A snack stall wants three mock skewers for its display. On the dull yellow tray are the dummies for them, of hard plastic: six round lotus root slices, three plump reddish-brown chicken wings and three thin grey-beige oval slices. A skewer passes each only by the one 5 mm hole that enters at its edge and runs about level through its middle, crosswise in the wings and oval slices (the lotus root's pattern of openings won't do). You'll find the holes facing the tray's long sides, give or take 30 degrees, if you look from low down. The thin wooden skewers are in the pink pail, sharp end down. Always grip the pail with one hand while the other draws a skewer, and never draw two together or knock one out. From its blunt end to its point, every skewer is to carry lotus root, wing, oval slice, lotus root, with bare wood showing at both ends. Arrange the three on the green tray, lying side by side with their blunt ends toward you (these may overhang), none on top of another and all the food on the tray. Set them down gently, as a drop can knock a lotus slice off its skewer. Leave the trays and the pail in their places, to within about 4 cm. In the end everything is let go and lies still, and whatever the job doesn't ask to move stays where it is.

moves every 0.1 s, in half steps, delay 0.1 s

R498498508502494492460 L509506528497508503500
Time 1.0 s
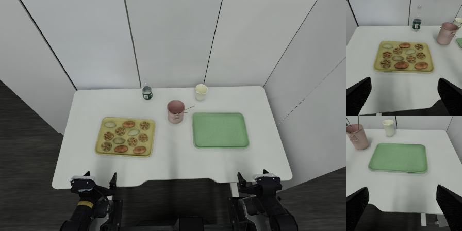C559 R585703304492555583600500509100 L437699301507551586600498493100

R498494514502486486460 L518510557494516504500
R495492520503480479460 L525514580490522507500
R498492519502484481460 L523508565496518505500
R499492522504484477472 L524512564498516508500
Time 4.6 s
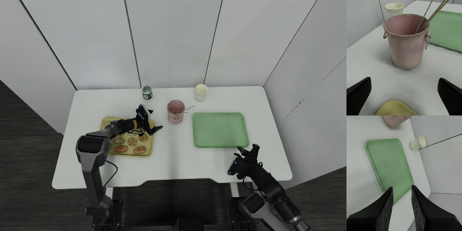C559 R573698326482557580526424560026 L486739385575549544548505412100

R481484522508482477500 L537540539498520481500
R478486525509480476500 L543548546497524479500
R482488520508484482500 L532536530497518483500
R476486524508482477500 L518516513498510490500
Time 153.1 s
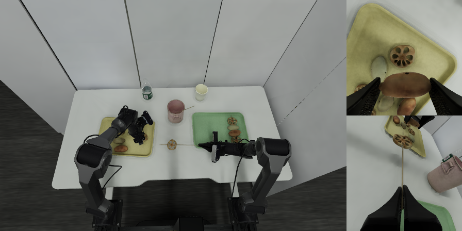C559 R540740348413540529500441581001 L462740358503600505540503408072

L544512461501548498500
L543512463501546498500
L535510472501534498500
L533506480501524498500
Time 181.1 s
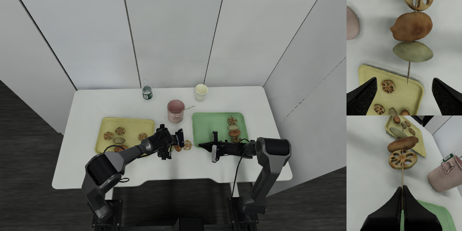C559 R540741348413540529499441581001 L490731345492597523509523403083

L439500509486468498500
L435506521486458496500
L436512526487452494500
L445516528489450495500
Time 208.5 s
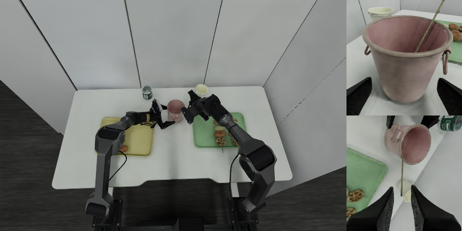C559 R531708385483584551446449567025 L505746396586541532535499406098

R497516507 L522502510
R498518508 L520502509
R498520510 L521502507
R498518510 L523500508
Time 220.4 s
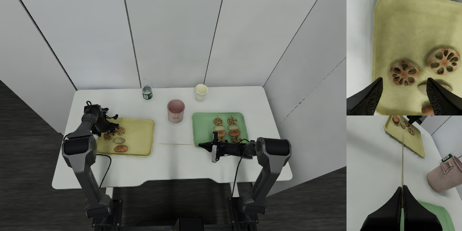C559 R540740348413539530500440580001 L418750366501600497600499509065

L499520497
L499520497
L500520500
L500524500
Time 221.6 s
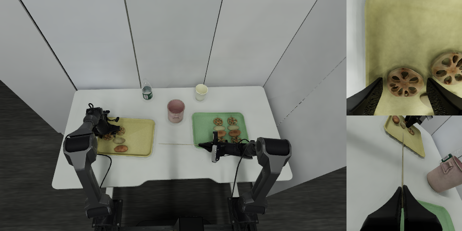C559 R540740348413539530500440580001 L418755366501600497600499509065

hold
hold
L500500500500500500495
L500500500500500500495
L500500500500500500495
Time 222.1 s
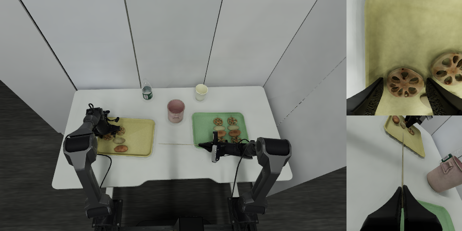C559 R540740348413539530500440580001 L418755366501600497600499509061

L500500500500500500495
L500500500500500500495
L500500500500500500495
L500500500500500500495
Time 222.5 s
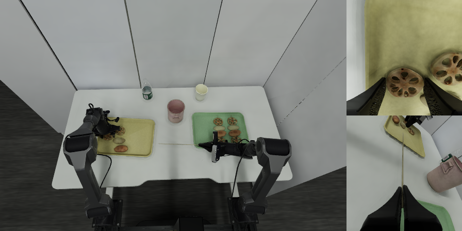C559 R540740348413539530500440580001 L418755366501600497600499509055

L500500500500500500495
L500500500500500500495
L500500500500500500495
L503462499500502500508
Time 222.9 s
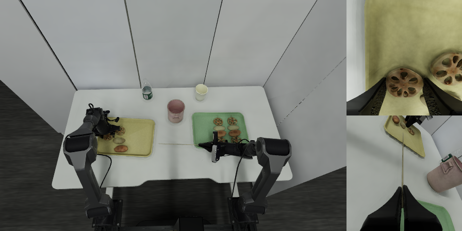C559 R540740348413539530500440580001 L418755366501600497600499509054

L505424498500504500500
L525420498502520501500
L544428500504536500500
L558452498504548500500
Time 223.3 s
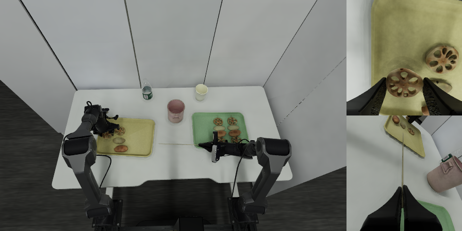C559 R540740348413539530500440580001 L420746365501600498600499502054

L562466495504552500500
L560472490502552501500
L557476486502552501500
L553478485502554501500
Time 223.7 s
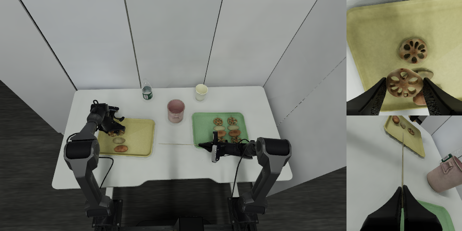C559 R540740348413539530500440580001 L430742365501600500597499474054

L550480483502554501500
L547482484502554501500
L546484486502552501500
L544486485502552501500
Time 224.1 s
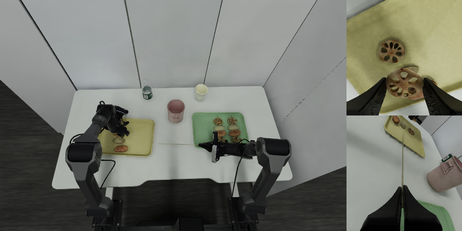C559 R540740348413539530500440580001 L437740363501600500585499447054

L544488485503552499500
L544490485503552499500
L546492486504554500500
L548494487504554500500
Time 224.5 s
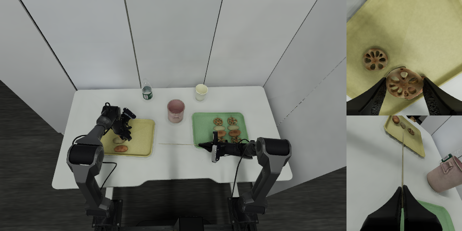C559 R540740348413539530500440580001 L444740360502600500567499425054

L547496489506554501500
L548498487504552500500
L550500488504552500500
L551502486505552498500
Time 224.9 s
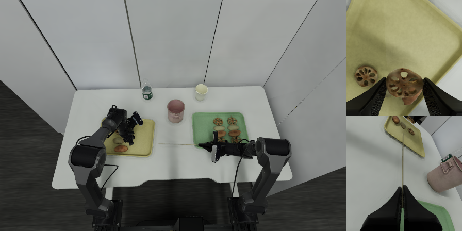C559 R540740348413539530500440580001 L451741357502600500543500409054

L553502485507552499500
L554504483507552499500
L557506482507552499500
L557506480507552499500
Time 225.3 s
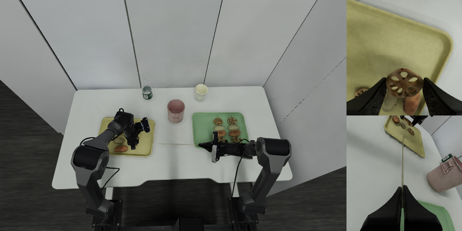C559 R540740348413539530500440580001 L459743355503600502515501401054

L556506479507548499500
L542502484505536498500
L537498491503524499500
L534496493501516498500
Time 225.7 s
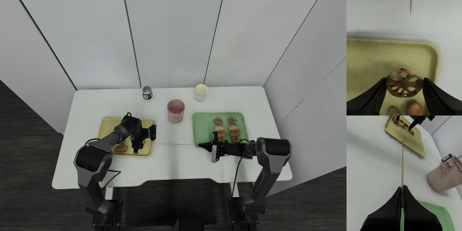C559 R540740348413539530500440580001 L466745352504600503494503400054

L531496494500514500500
L528496495498512499500
L527496499498510499500
L525496498498510499500
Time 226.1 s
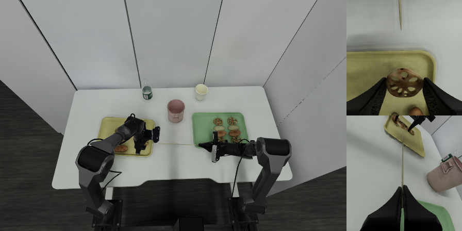C559 R540740348413539530500440580001 L470745351505600503488503401054

L524498496498508499500
L524498496497508501500
L519498498497506501500
L512496499
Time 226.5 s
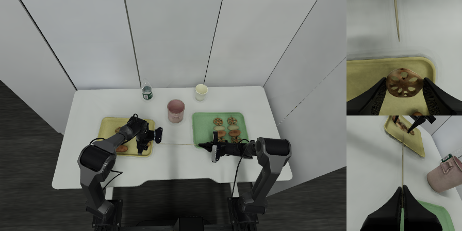C559 R540740348413539530500440580001 L473745350505600502485503401054

L507496499
L507496499
L506496501
L504496500
L504496500
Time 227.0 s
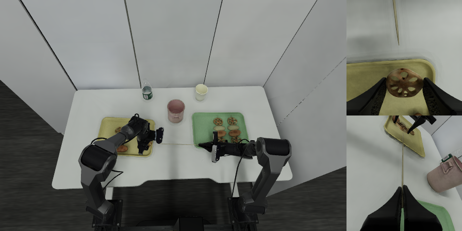C559 R540740348413539530500440580001 L473745350505600502484502401054

hold
hold
hold
hold
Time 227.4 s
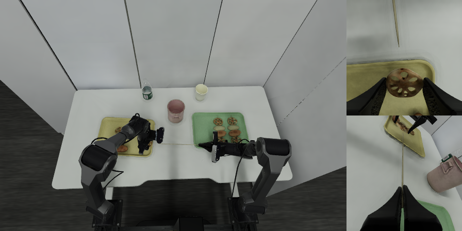C559 R540740348413539530500440580001 L474744350505600501483502401054

hold
L504496502504504500500
L507494503506506501500
L512494503504506502500
L514494502
L512494503
L508496502499500502500
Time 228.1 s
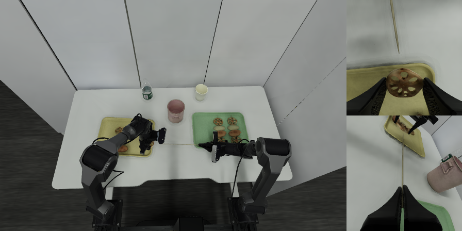C559 R540740348413539530500440580001 L477743350505600502480503402054

L506498501
L504500502
hold
hold
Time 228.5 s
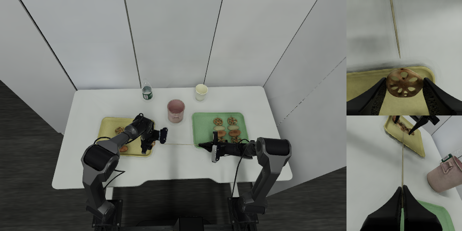C559 R540740348413539530500440580001 L478743350505600501480502402054

hold
hold
L502500501
L507502499498498499500
L510502498
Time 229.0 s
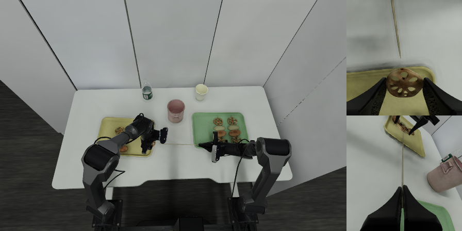C559 R540740348413539530500440580001 L478743350504600502481502402054

L510502498
L510500498496500498500
L512500499
L512500499
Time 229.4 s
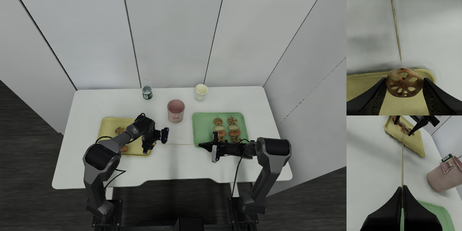C559 R540740348413539530500440580001 L479744351504600501481501402054

L512500497496500498500
L512498497
L512498497
L512498497496498498500
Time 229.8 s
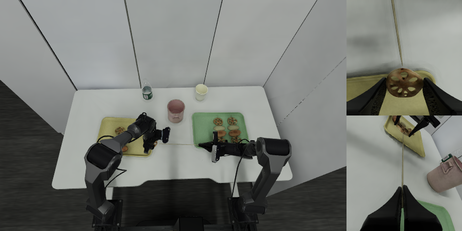C559 R540740348413539530500440580001 L480744351504600500480500402054

L515500496
L515500496494498499500
L518500495494498499500
L520498496
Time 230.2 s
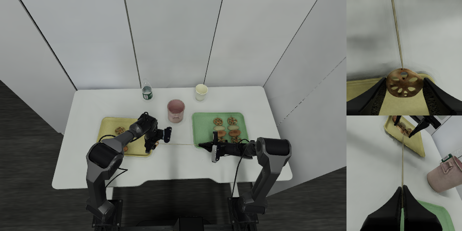C559 R540740348413539530500440580001 L482744350503600497480498402054

L524498496499498497500
L532498497511498496500
L538496498520498496500
L542496499528496497500
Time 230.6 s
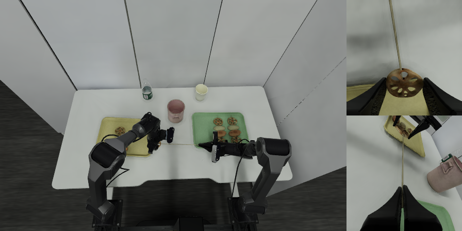C559 R540740348413540530500440580001 L487744349504600500481500402054

L542494499530496496500
L543490498532496497500
L544488496533496500500
L546486497533494500500
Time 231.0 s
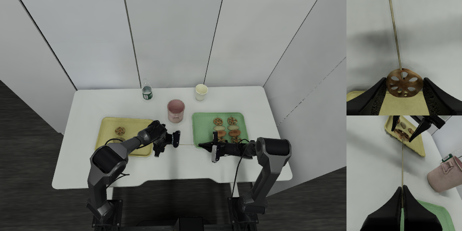C559 R540740348413540529500440580001 L494743349503599516482516403054

L541486497529496500500
L535488496525496498500
L528488497521496498500
L525490498518498499500
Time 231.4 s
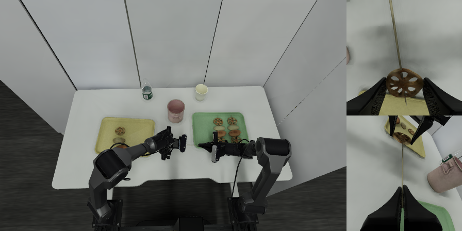C559 R540740347413539529500440580001 L500742348500595530484529406054

L522490499516498499500
L521494498514500498500
L521496498514500498500
L521498498512500499500
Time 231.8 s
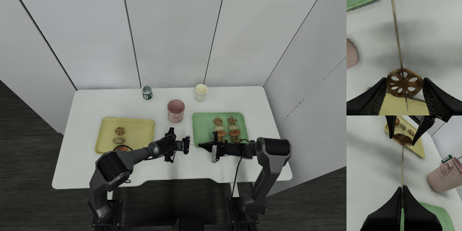C559 R540740347413539529500440580001 L503741348499593537485537408054

L516498499510500498500
L511500501
L506500501
L504500500
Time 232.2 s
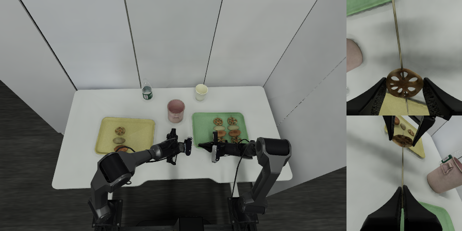C559 R540740347413539529500440580001 L504740348499591541486540410054

L504500500
hold
hold
hold
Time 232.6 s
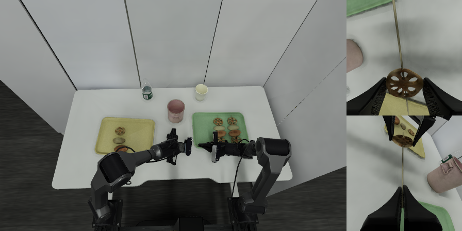C559 R540740347413539529500440580001 L505741348499591541485541410054

hold
hold
hold
hold
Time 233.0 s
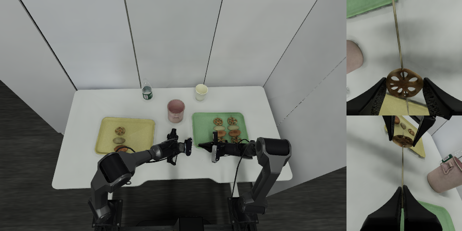C559 R540740347413539529500440580001 L505741348500591541485541410054

L498498499500500500533
L500498500500500500533
L498498499500500500520
R497496501
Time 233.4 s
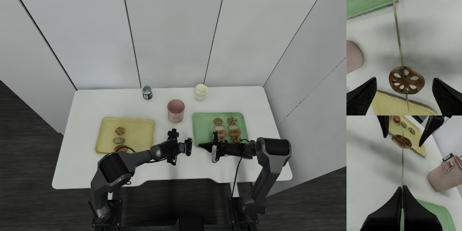C559 R540741347413540529500440580001 L505741348500591541485541410086

R497496501
hold
hold
L474486495491500500500
L448472489484500501500
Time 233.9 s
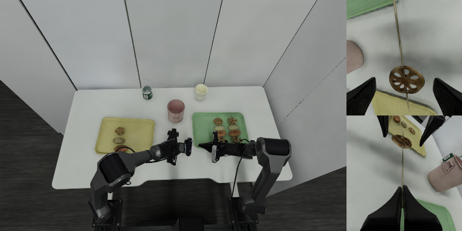C559 R540741347413540529500440580001 L505740348500591541485541410086

L441470489481500502500
L433476493472494503500
L427484495464488501500
L430494499469476497500
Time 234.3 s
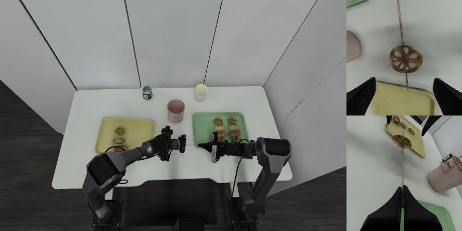C559 R540740348413540529500440580001 L495735347500596529487529405086

L438498507478464494500
L445502510488454492500
L448506509491450491500
L445508505491448491500
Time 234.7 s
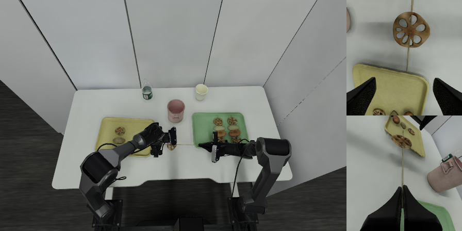C559 R540740348413540529500440580001 L485735349498598521509521403086

L446510504490448493500
L448510503490448493500
L449510501492448494500
L450510499493446492500
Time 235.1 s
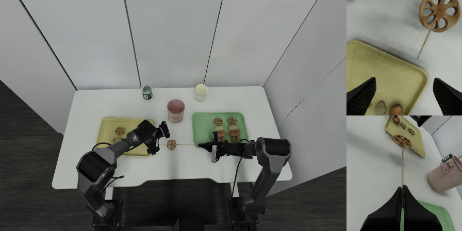C559 R540740348413540529500440580001 L477736350497598517536517408086

L451510497491446491500
L451510497491446491500
L453510496491448491500
L453510496493448492500
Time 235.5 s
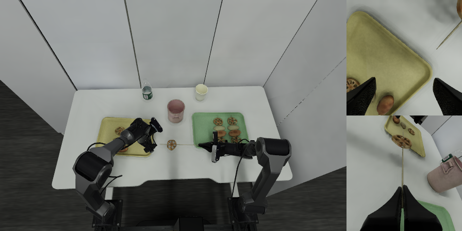C559 R540740348413540529500440580001 L469738351496599514561513422086

L453510496492448494500
L452510494490446493500
L452510494490446493500
L452510494491446491500
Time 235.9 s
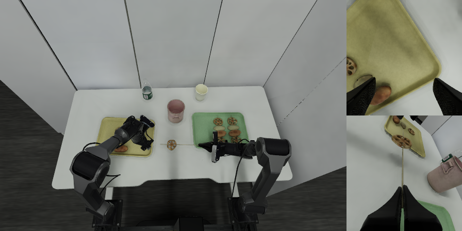C559 R540740348413540529500440580001 L462739351496599510580509441086

L451510491493448492500
L451512491492448494500
L451512491492448494500
L450514490490446493500
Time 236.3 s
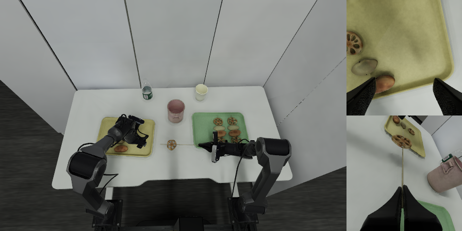C559 R540740348413540529500440580001 L454740350497600506594505466086

L449514487490446493500
L451516486492450494500
L456514486491456496500
L464512488493464497500
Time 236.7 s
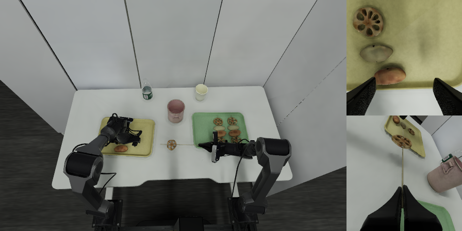C559 R540740348413540529500440580001 L445742349498600502600502492086

L472510489493470497500
L478510490493476497500
L481510489493478497500
L481510489495480498500
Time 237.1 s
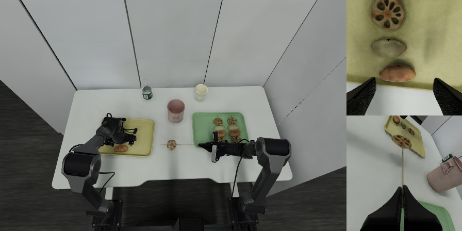C559 R540740348413540529500440580001 L441743349499600501600501505086

L483512488495480498500
L483512490495482498500
L486508492495486498500
L492506494495490498500
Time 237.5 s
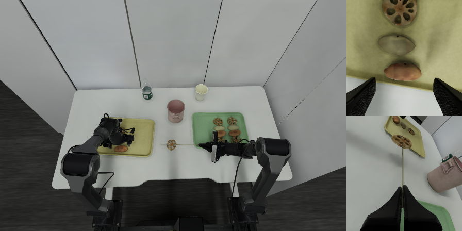C559 R540740348413540529500440580001 L438744347499600500599501514086

L498506495495494498500
L501506494496496498500
L500506496
L500506496
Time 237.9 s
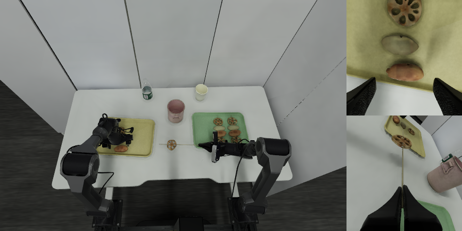C559 R540740348413540529500440580001 L438744347499600500599501515086

L500506496
L500506496
L499504497
hold
